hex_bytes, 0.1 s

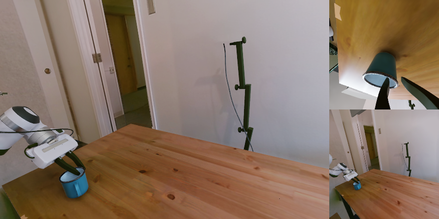R -388 410 622, 67 72 -19, 8 18 98, 37. Camera 475, -4 31 95, 99 13 0

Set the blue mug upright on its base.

78A7E770680580580813B
